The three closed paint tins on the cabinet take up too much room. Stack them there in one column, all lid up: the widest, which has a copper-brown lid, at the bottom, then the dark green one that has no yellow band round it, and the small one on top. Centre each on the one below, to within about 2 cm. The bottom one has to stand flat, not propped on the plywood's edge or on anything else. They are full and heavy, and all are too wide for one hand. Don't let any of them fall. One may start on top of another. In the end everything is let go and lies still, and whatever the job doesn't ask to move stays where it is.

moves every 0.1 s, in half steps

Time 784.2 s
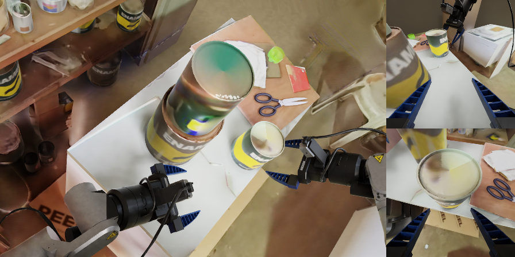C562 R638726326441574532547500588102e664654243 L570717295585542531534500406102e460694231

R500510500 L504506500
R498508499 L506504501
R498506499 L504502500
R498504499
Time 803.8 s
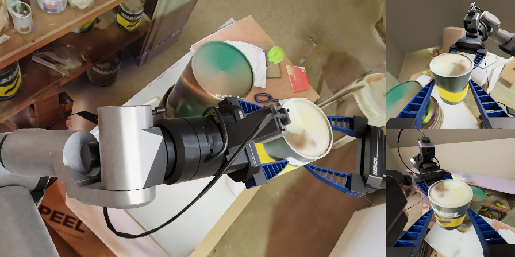C562 R596628300407528525526500596085e676631223 L579627300592527529530500405083e471655284

R488454489 L508464486502504497500
R489464491 L508474486500506496500
R485464494501498505500 L506474490500506496500
R484460496501498505500 L504470493500506496500
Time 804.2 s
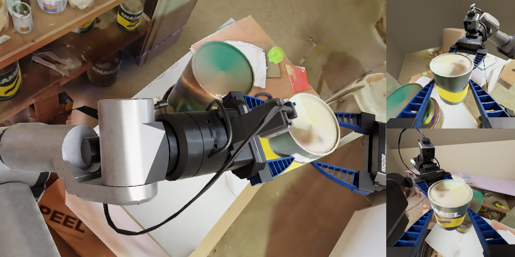C562 R596623300407527526527501596085e675629225 L579621301592526528529500404083e471651285

R483454497503496506500 L501464494503506495500
R482456499503496506500 L501466494503504495500e495478501
R484468496504496505500 L502478492e493482501
R483472502504498505500 L501482498500506496500
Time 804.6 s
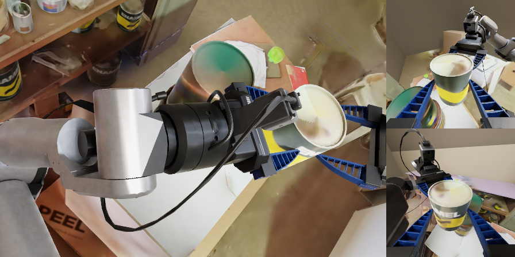C562 R595618301407525526527500596085e674628227 L578616302593524528529501404083e470648285

R479472509503498506500 L497482505500506496500
R475468511503498506500 L495478509500506496500
R476470509503498506500 L496478507500506496500
R475476511503496506500 L494484506501504494500
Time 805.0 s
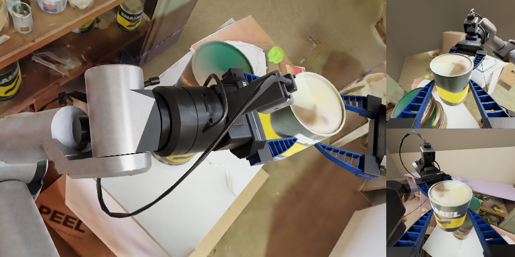C562 R592615305407523527528500596085e673628231 L576614306594522527528501404083e469648285

R471480514503496506500 L492488509501504494500
R470484515501498505500 L491492511500506496500
R470482515503498506500 L493492512501506494500
R473482515503496506500 L494492510501506494500
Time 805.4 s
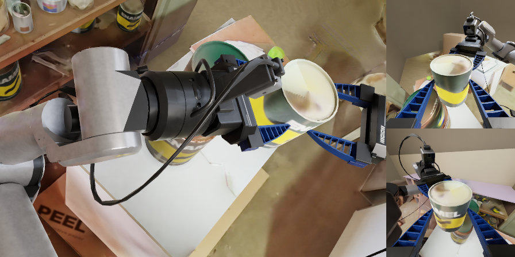C562 R589614310406521528529500596085e671629236 L572613311594520527527501404083e468650284

R473484515503496506500 L495494509499506495500
R471484514504498505500 L495494509499506495500
R471486514504498505500 L494496510500506496500
R470486515503496506500 L494496510500504496500
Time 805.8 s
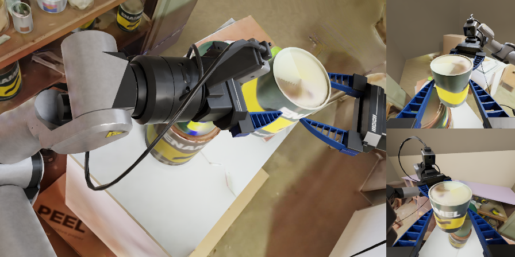C562 R586614315406519529529500596085e669630240 L569613316595519526527501404083e468652283

R470486515503496506500 L494496510499504495500
R475484507502496504500 L498494503499506495500
R475484507502496504500 L498494503500506496500
R471486511504496505500 L496496507500506496500
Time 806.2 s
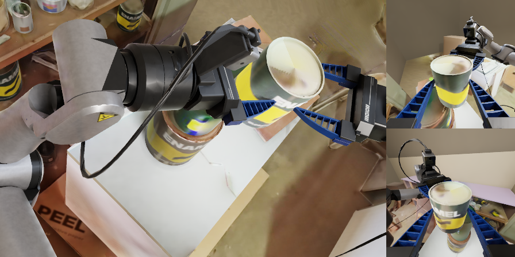C562 R583614319406518529530500596085e666631244 L567613321595517526526501404083e468653283

R469488514503498506500 L494496510500506496500
R470486513503498506500 L494496510500506496500
R470486513502496504500 L494496510500506496500
R474486506502496504500 L499498502500506496500
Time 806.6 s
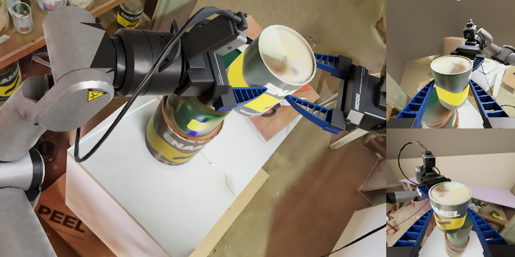C562 R580614324406516530531500595085e664632248 L564613325596515525525501403083e468655283

R474486506504496505500 L499498502500506496500
R471486511504496505500 L496498507500506496500
R469486514501496505500 L495498509499506495500
R470486513503496506500 L498496508500506496500
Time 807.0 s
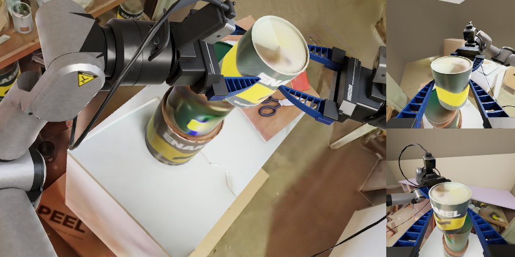C562 R578614328406514531531500595085e661632251 L561613330596512525525501403083e469656283

R471486511504496505500 L499498506499506497500
R474486506502496504500 L502498501499506497500
R473486503502496504500 L501496498499506497500
R473488503504496505500 L501498498501506498500e496496500
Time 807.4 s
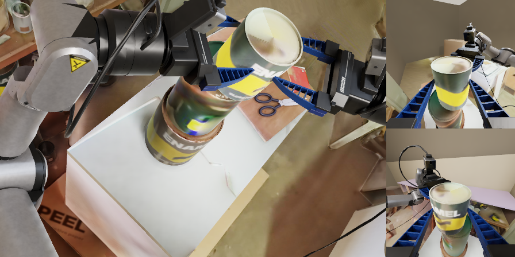C562 R575614332406513531531500595085e659633254 L559613333596511524525501403083e469656283

R476488502504496505500 L503498499502506497500
R476488502502496504500 L504500498499506497500
R477490501 L505502496499506497500
R478490499 L505500496
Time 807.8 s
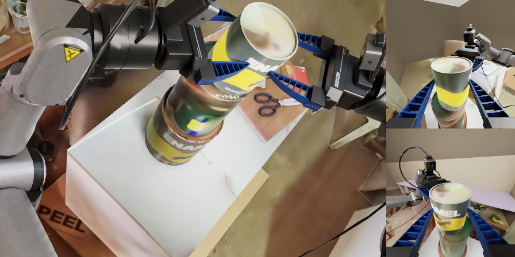C562 R574615335406512531532500595085e657634255 L557613336597510524524501403083e469656283

R478488499502496504500 L506500494501506498500
R477488496502496504500 L507498492
R481486494502496504500 L509496489
R481486494502496504500 L509496489
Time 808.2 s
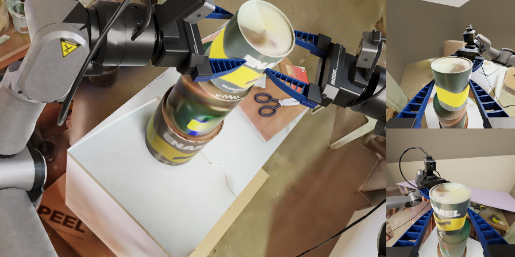C562 R573615336406511532532501595085e656634256 L556614337597510524524501403083e469656283

R480486495502496504500 L509498492
R480488495502496504500 L509498492501506498500
R478488494503496502500 L508498491501506498500e495496497
R478488494502496504500 L508498491501506498500e494496499
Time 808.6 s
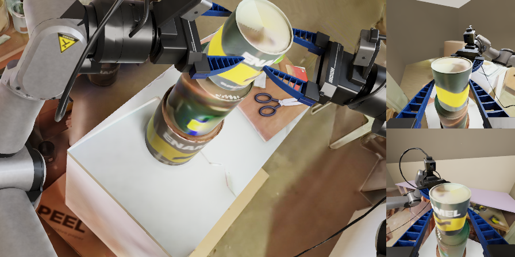C562 R572615337406510532532500595085e655634257 L556614339597509524524501403083e468656283

R478490494502496504500 L508500491
R480490495502496504500 L509502492
R480492495502494504500 L509502492
R481492494503494502500 L510502490499506497500
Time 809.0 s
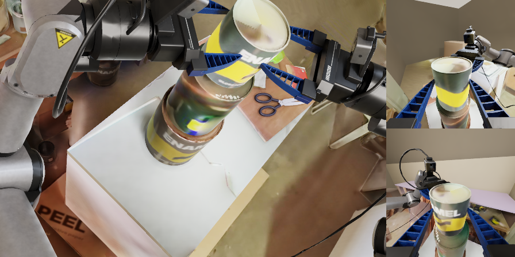C562 R572616338406509532532500595085e654635258 L555615340597508524524501403083e468655283

R480492491 L510502487499506497500
R480492491 L511502485501506498500
R480492491 L510502487
R481490489 L511500485501506498500
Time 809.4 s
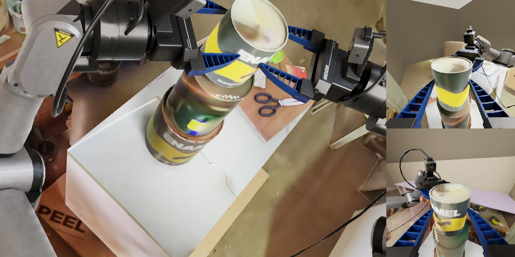C562 R571617339406509532532500595085e654635258 L555616341597508524524501403083e468656282

R482490487 L512498484
R482488487 L512498484
R482488487 L512496484
R483488486 L513496482
R483488486 L513496482
R482488487 L512496484
R482488487 L512496484
R483488486 L513496482
R483488486 L513496482
R482488487 L512496484
R482488487 L513496482
R483488486 L513496482
R483490486 L512498484
R482492487 L513500482
R482496487 L513504482
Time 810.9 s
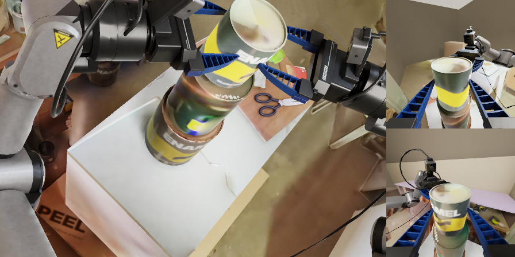C562 R571617339406509532532500595085e654636258 L555616341597507524524501403083e468657282

R480500486 L510508483
R480502486 L510510483
R481502485 L511510481
R483502486 L513510482
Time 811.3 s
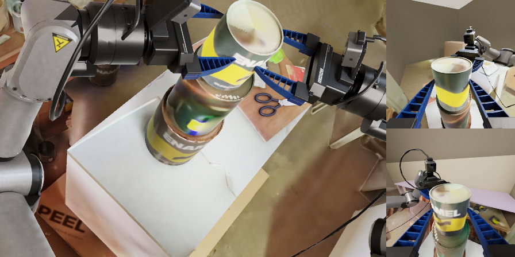C562 R571620339406509532532500595085e654637258 L554619341597507524524501403083e468659281

R483500486 L513510482
R483500486 L513508482
R482498487 L512508484
R482498487 L512508484
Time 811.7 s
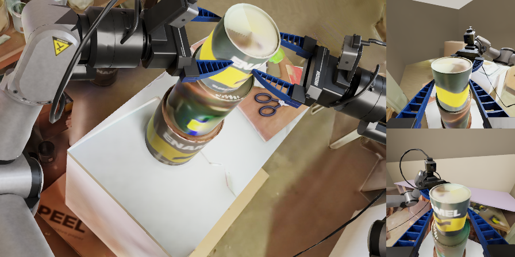C562 R571622339406509532532499595085e654638258 L554621341597507524524501403083e468660281

R483498486 L513506482
R483498486 L513506482
R484500488 L514508483
R485506489499496502500 L513512485499506502500
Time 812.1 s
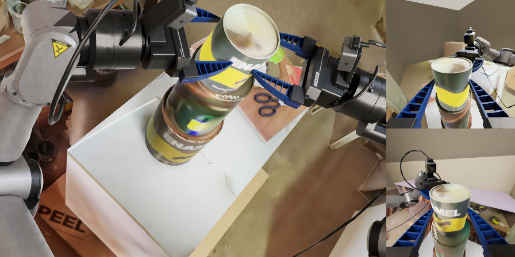C562 R571622339406508532532499595085e654639257 L554621340597506524524501403083e468661280

R489510491 L512518486498506503500
R494512494498498499514 L508518491498504503515
R503514499497500498513 L504518493497502505515
R514510496498502499508 L491506495499500502508
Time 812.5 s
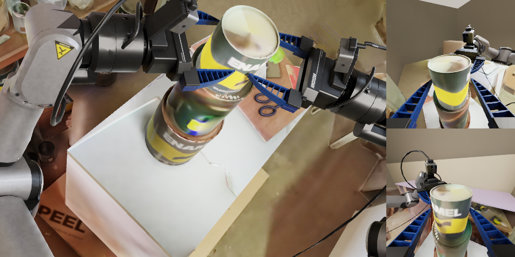C562 R570623338406508532532500595096e655640257 L555624339597508522522500402097e467662280

R525502496 L477500496
R530500492500500500505 L471498495500500500505
R530498492501500498505 L471496495502500501505
R531498495 L470494497e476488489
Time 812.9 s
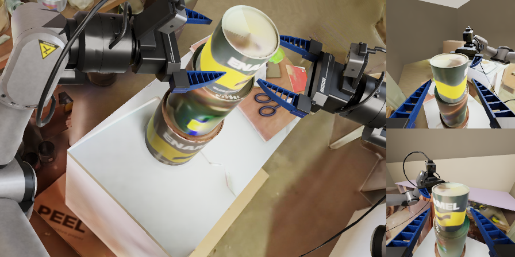C562 R575623337406509532532500595101e657640255 L550623338597508522522500402101e465662278

R526498494 L473496499e476488489
R524498495 L477498501
R524496495 L480496498
R524496495 L479492497
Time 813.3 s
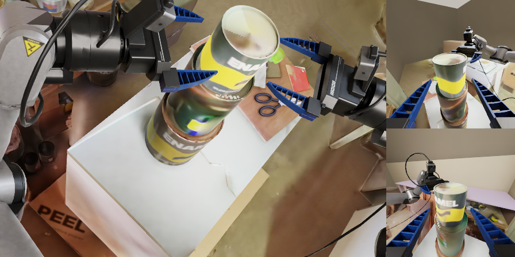C562 R579622336406509532532499595101e659639253 L546622337597508522522500402101e462660277

R521498496 L480494498
R518498497 L482496499
R516498496 L484496500
R516498496 L484496500e482488492
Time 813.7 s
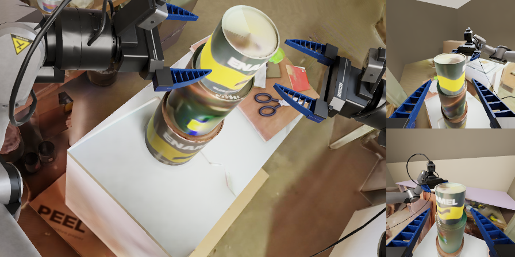C562 R582621335406509532532499595101e660638252 L543621336597508522522500402101e460659276

R515498497 L485496498e482486492
R513498498 L488500500
R513498498 L491498500
R511498497 L490496501
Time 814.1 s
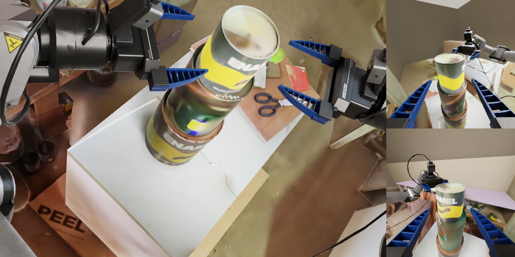C562 R583620334406509532532499595101e660638252 L542621336597508522522500402101e458658275

R513498498 L488494500
R511498497 L491494500
R511498497 L491494500
R511500497 L489496499e486488492
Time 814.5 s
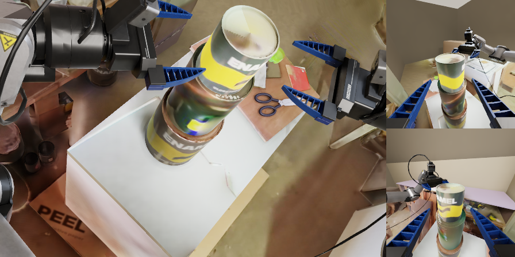C562 R585620334406509532532499595101e661638251 L540620336597508522522500402101e457657274

R510500499 L489494499e484486491
R510498499 L490498501
R511496497 L492498502
R511496497 L491498500
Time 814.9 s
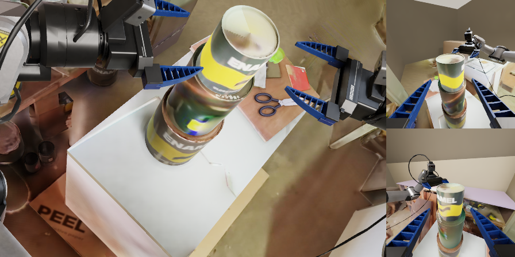C562 R586619333406509532532500595101e661637251 L539619336597508522522500402101e456656274

R510498499 L491496500
R510498499 L493496501
R507498499 L496496500
R504498500 L497496498
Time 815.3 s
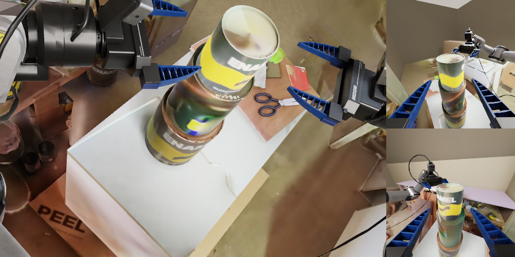C562 R587619333406509532533500595101e661637251 L538619336597508522522500402101e455656273

L496498500
L498498499
hold
hold
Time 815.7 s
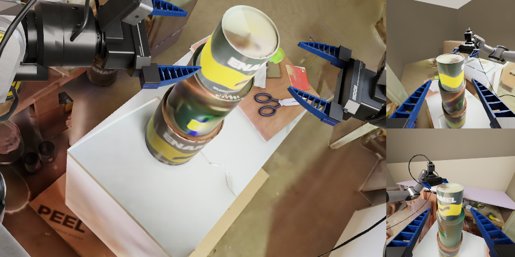C562 R587619333406509532533500595101e661637251 L538619336597508522522500402101e455656273

hold
hold
hold
hold
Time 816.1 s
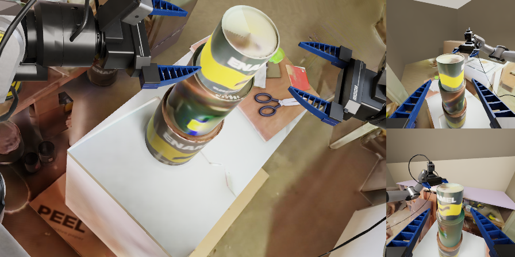C562 R587619333406509533533499595101e661637251 L538619336597508522522500402101e455656273

hold
hold
hold
hold
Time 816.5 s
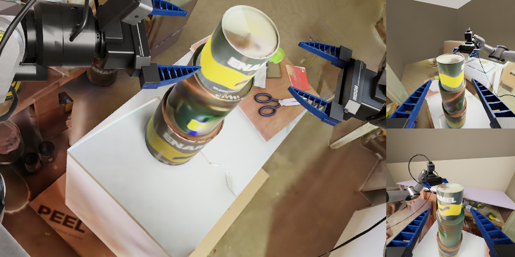C562 R587619333406509533533499595101e661637251 L538619336597508522522500403101e455656273

done
